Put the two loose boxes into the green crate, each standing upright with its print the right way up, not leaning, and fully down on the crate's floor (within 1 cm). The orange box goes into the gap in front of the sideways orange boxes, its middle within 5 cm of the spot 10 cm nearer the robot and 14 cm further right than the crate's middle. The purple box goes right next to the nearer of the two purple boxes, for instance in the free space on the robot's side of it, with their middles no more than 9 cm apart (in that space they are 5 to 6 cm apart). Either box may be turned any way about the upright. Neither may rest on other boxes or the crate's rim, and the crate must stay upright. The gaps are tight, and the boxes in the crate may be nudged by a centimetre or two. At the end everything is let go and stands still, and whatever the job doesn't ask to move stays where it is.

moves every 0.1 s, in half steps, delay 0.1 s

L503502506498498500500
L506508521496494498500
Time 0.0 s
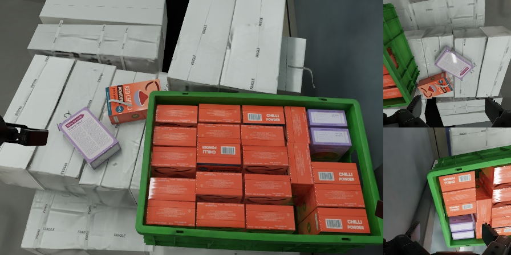C561 R598666297510589545402500522087 L414663338508588547402498522088

L513516545489486495500
L516528571485480492500
L518542595481472488500
L515560615476468486500
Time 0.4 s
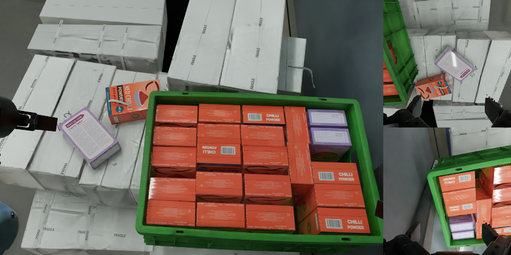C561 R598666297510589545402500522087 L417668349507591541401503511088

L509580634474462483500
L496604645470458483500
L484626653470454481500
L470646652468452481500
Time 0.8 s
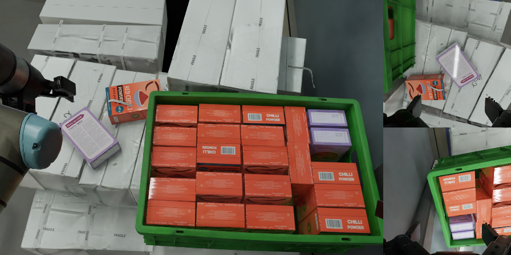C561 R598666297510589545402500522087 L417685374509596526402513484088

L455664646470452481500
L442678633470452481500
L434682616472454483500
L432678596474456485500
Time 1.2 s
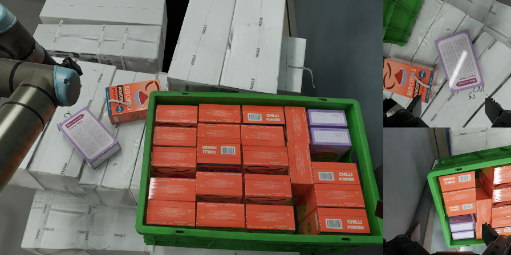C561 R598666297510589545402500522087 L408716398515598511413518453088

L434664576478462486500
L442642557483468488500
L454610539487476489500
L470570521491486493500
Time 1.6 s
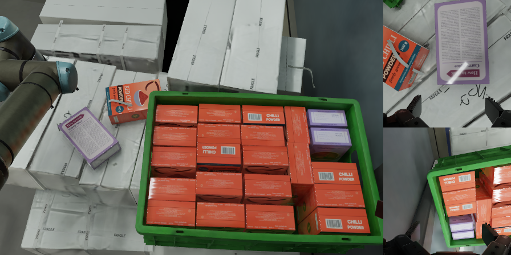C561 R598666297510589545402500522087 L397742409521598502427517434088

L485532510496494496500
L494508505
hold
hold
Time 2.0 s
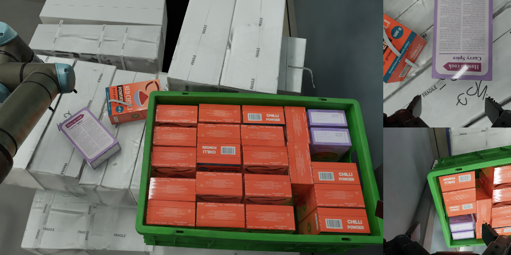C561 R598666297510589545402500522087 L396746410522597501429517432088

hold
hold
R490502503496504500500 L500512496500500500483
R481504506492508501500 L501524492500498500483
R473504509488512501500 L501532490500498500483
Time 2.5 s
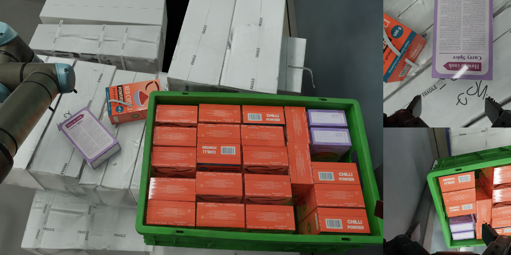C561 R596667297510590543403500524087 L396748410522597501429517432073

R475502509488512499500 L503534490
R475502509488512499500 L503534490
R479502506490510499500 L503530492
R477502509490510501500 L504528496
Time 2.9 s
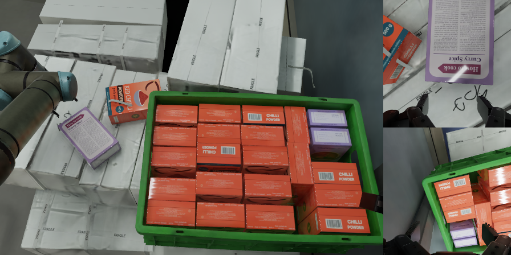C561 R592668298513593535405502531087 L396754408522597501429517431071

R473502509488510501500 L502530498
R469502511488512501500 L502536498
R475502507488512499500 L502530498
R475502507490512499500 L502530498
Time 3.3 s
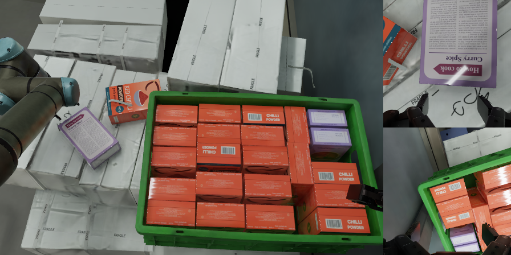C561 R587668300515595528407503537087 L396759408522597501429517431071

R473502509488512499500 L502530500
R469504511488512501500 L502536500
R475502509488510501500 L502530500
R475502507490510501500 L509518489
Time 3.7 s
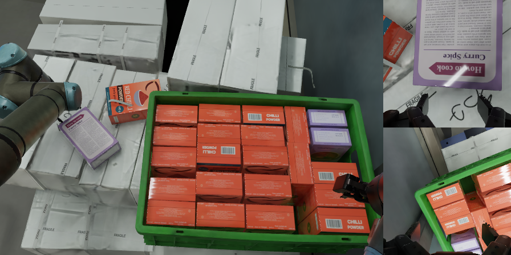C561 R582669301516597519410506544087 L396764408522597501429517431071

R475502507488512499500 L518506482
R471504509488514499500 L526500479500506500500
R471504509486512500500 L529496485502510500500
R471502509488512501500 L531496485502514500500
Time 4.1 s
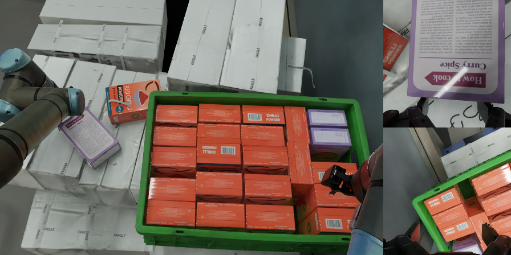C561 R577670303517598511414510550087 L399765405522598501428517433071

R471502509488512501500 L532496482500512500500
R471502509488514501500 L532496482500512500500
R471504509488512499500 L530498483500512500500
R471504509488512499500 L530498481500514500500
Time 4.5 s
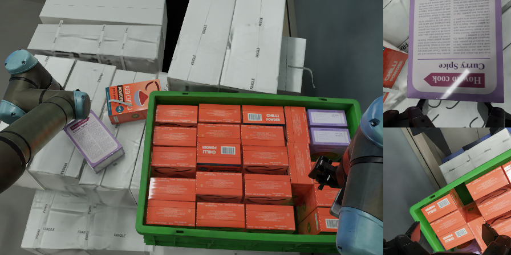C561 R571671304517599501418513556087 L404765402522598499423517439071

R500500500500500500500 L500500500500500500500
R500500500500500500500 L500500500
R506500497 L483498514500492500500
R490502503
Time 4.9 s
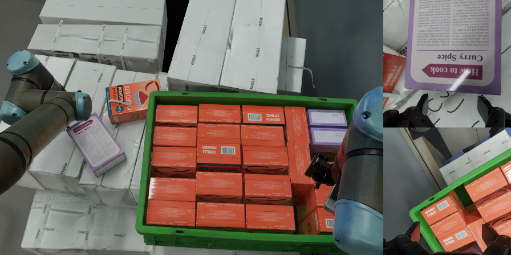C561 R570671304517598499419515556087 L404765403522598499423517438071

hold
hold
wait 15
R490500503496504500500 L511500495
R479502506490510501500 L521498488
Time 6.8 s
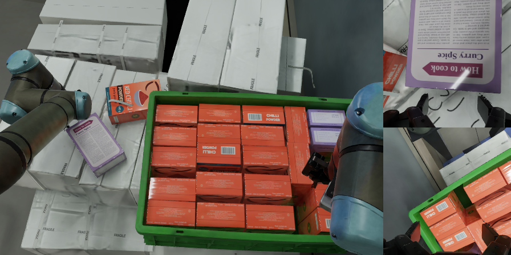C561 R570671305517598499419515557087 L403765403522598499423516438071

R471504509486512502500 L530498483502506500500
R471506509486514502500 L530496483502510500500
R471506509486512500500 L530498481502514500500
R469506509486514500500 L532498478500512498500
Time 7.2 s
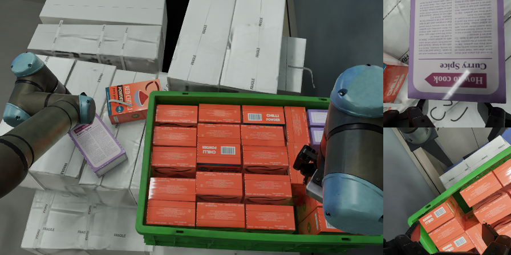C561 R565671306516598490424519562087 L408765400522598498421517442071

R469508509486512500500 L530496479500514498500
R469506509488514501500 L530496479500514500500
R469506509486512502500 L530496477500514500500
R469506509486512502500 L530498477500514500500
